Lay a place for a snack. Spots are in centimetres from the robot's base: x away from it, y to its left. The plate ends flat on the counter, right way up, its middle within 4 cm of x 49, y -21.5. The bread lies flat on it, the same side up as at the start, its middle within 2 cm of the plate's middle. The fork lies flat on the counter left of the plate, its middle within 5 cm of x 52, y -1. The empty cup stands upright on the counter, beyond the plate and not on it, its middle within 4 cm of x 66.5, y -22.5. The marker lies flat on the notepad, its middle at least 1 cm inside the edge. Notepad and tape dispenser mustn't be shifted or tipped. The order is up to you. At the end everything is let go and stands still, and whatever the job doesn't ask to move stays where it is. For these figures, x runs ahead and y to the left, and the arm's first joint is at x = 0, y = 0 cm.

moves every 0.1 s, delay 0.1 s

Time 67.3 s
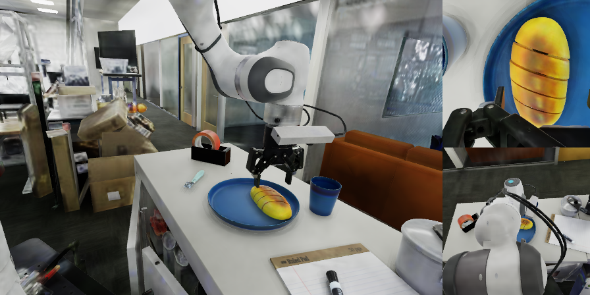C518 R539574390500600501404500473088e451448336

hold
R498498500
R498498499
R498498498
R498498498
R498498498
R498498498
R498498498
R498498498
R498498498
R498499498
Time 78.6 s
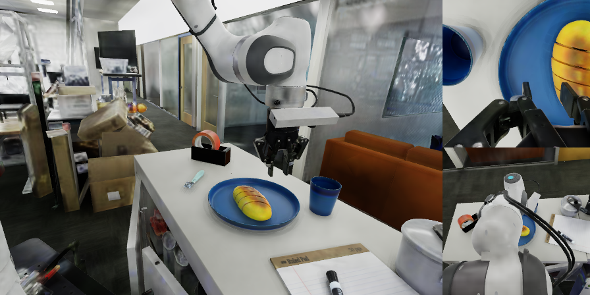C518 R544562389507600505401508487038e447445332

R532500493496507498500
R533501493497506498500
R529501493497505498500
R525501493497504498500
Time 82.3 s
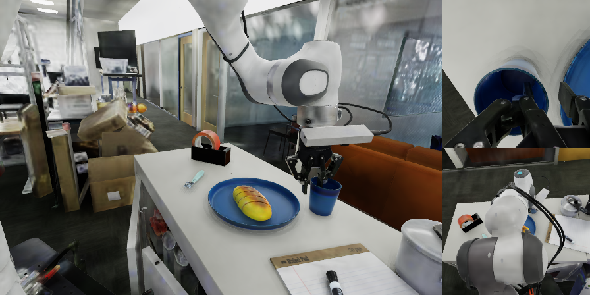C518 R563572385512599498401512499024e460455340

R501500505503500499476
R501500505503500499486
R499501504502500500495
R498501502502500500495
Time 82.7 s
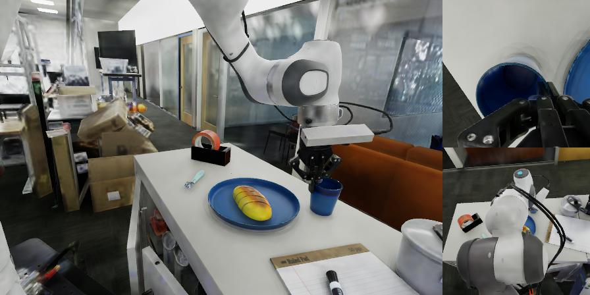C518 R564572386513599500401513500005e460455340

R498501501501500500495
hold
R498501499
R498501499
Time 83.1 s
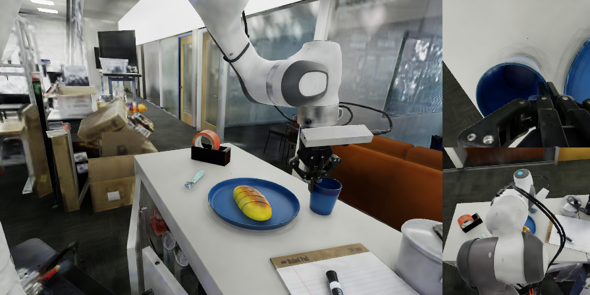C518 R564572387513599501401513500005e460455339

R498500499
R498493499
R498486499
R498480499
R497475499
R497478498
R496483497
R495488497
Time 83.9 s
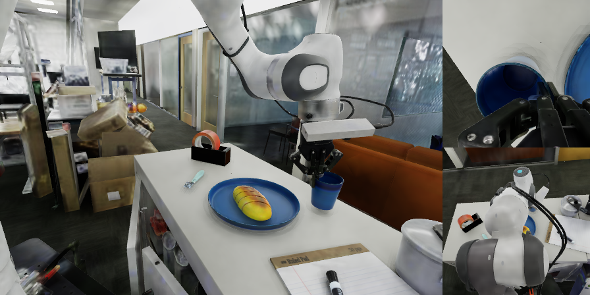C518 R565568388514599502401514500005e459453339

R495492496
R495493496
R497493497
R499494498
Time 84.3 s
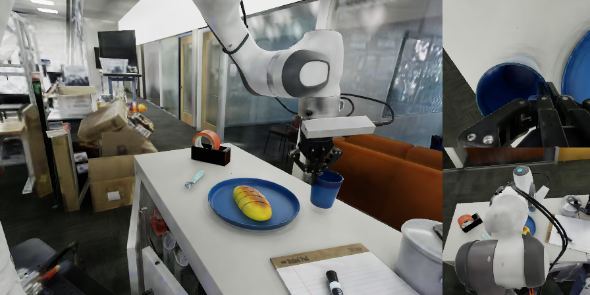C518 R564567387513599502401513500005e458453338

R500496498
R501498499
R502500499
R502501499
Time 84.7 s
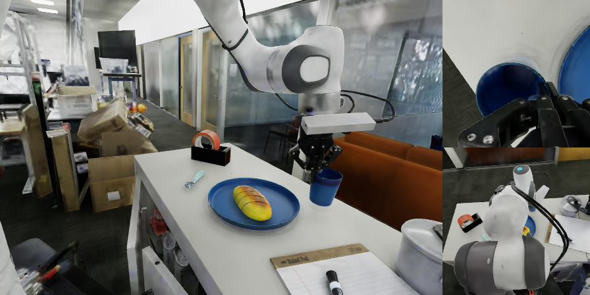C518 R563565387512599501401512500005e457452338

R502501499
R502501500
R501501500
R501501501
R501501501
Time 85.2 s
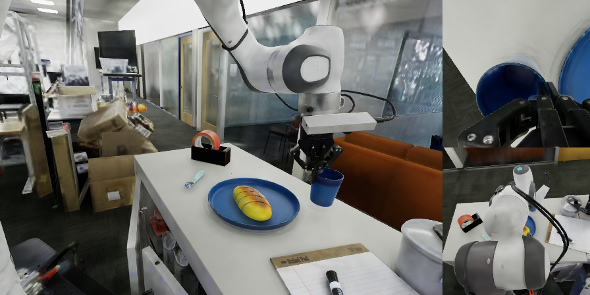C518 R563565387513599501401513499005e457452338

R501502501
R501502501
R501502500
R501502500
R501501500
R501501501
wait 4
R501500516
R500500530
R499500534
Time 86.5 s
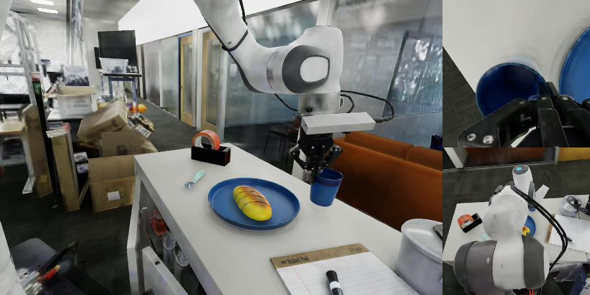C518 R564565389513599501401513500005e458453339

R496501541
R493502543
R492501546
R494501535
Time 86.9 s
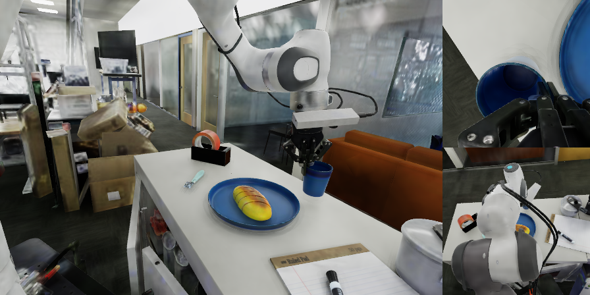C518 R561565402514599501401514500005e458456343

R489501534
R485501534
R479501537
R482500530
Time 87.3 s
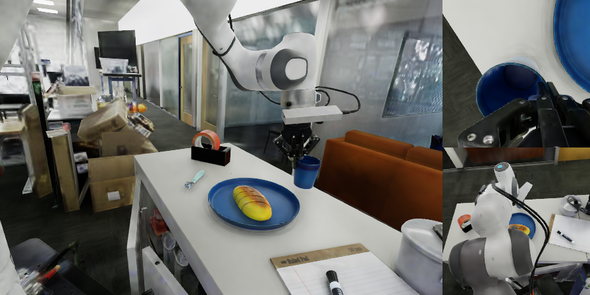C518 R558566413514599501401514500005e458458347

R477501528
R474501525
R471501524
R473501520
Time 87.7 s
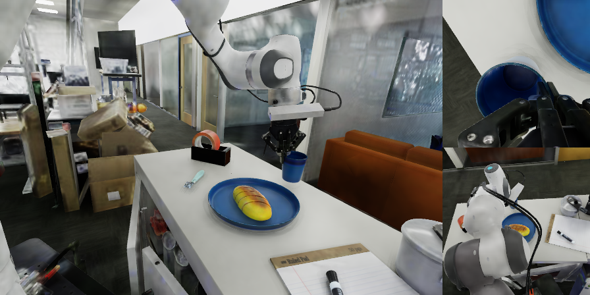C518 R551566422514599501401514500005e456458350

R475504515
R479506509
R481508505
R483509503
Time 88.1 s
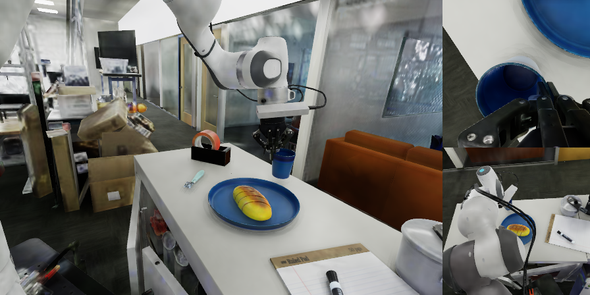C518 R545567427513599501401513500005e454458352

R485508502
R488506501
R492507500
R495508499
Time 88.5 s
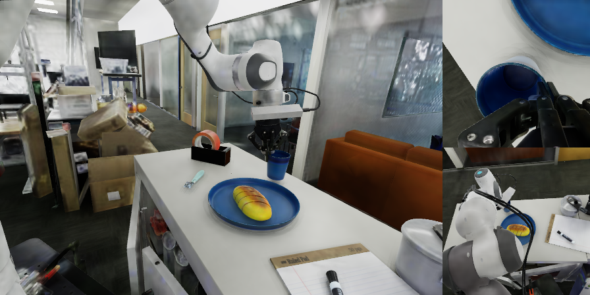C518 R542569428513599500401513500005e454459353

R496510499
R497511499
R497509500
R497506500
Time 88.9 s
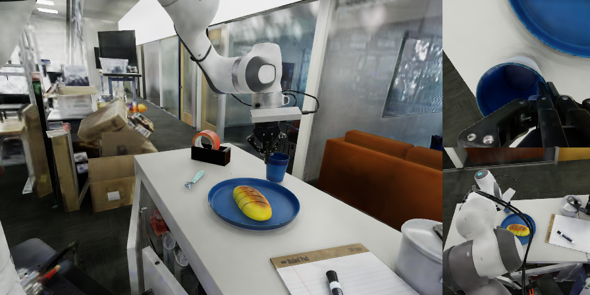C518 R542571428512599499401512500005e454459353

R497503500502499500527
R497502500502499500527
R496501500502499500525
R496501499501500500515
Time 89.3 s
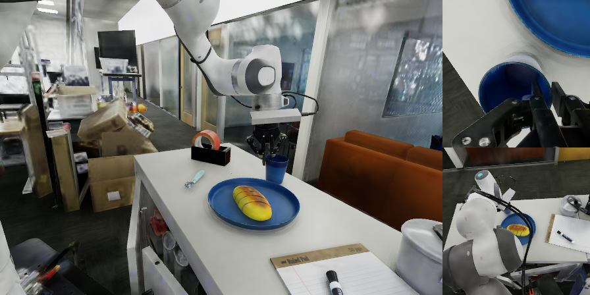C518 R542572429513599500401513500026e454459353

R497500498501500500506
R498499497
R499497497
R499497497
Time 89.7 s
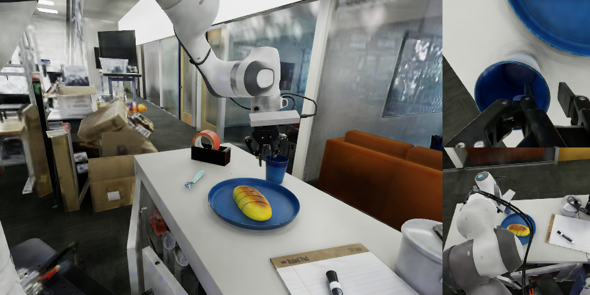C518 R541573428513599501401513500032e454459353

R499497498
R499498499
hold
hold
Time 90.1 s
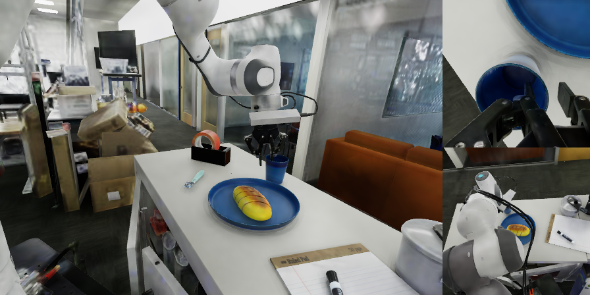C518 R541572428513599501401513500032e453458352

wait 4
R500489501
R500476501
R500462501500500503500
R499452500499500506500
R498448500499500510540
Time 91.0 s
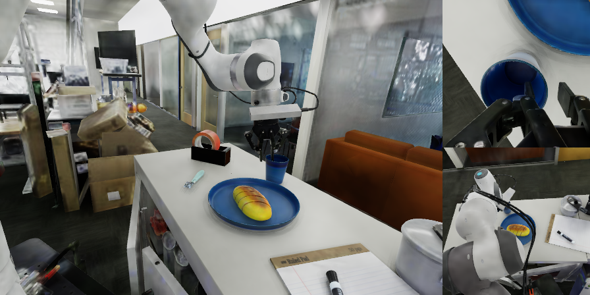C518 R541564428513599501401512500032e453457350

R498449501500499514540
R498465503501499512540
R499482506502498509540
R498495507501498506534
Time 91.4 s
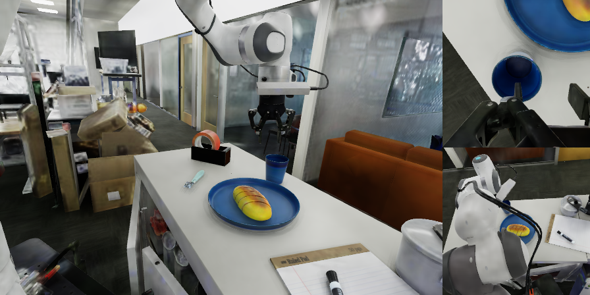C518 R542551426505600500400505502064e453455348

R496502508501498505524
R497503509501498505515
R498503509501498504506
R500502507501498503500
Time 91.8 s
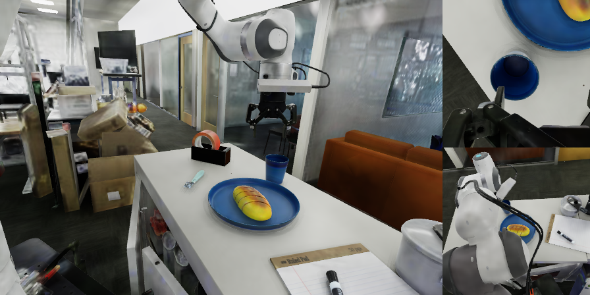C518 R540551427502600500400502501088e453455348

R502502505
R502501502
hold
hold
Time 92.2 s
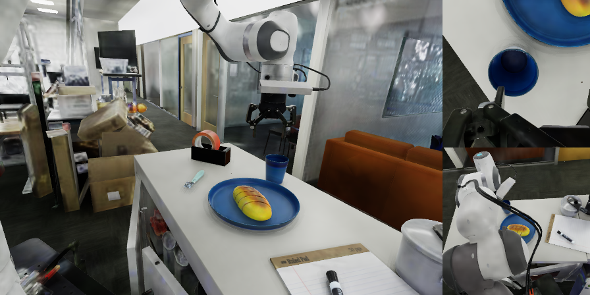C518 R541552428501600500400501499088e455457349

hold
hold
hold
hold
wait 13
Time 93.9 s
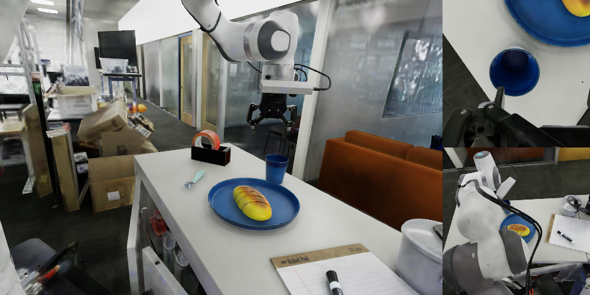C518 R541552428501600501400501499088e455457349

hold
hold
hold
hold
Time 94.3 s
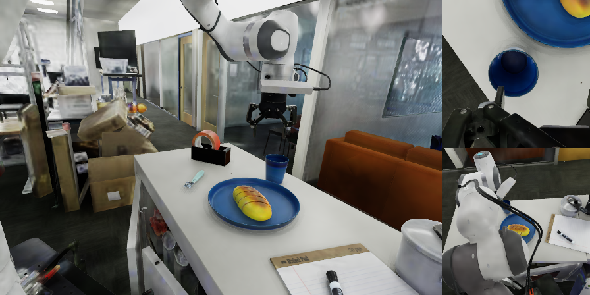C518 R541552428500600500400500499088e454457349

hold
hold
hold
hold
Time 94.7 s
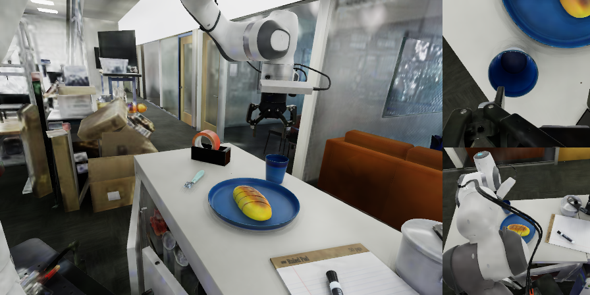C518 R541552428500600500400500499088e454457349

done
